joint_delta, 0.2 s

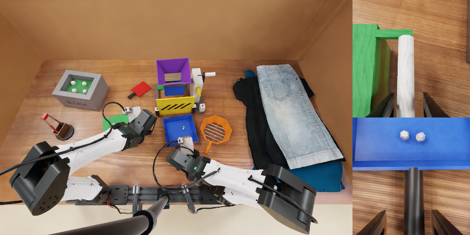R joints 62 68 19 -17 25 45, 171 -88 25, 56 12 -82, 18 -98 -2, 39. L joints -42 84 42 -23 -31 -47, 291 120 76, 61 16 -78, 25 -97 0, 26. Camera -48 -50 805, 46 0 -89, 0 -100 0

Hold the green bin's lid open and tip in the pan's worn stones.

R502499492499499502501 L501501498500502502501
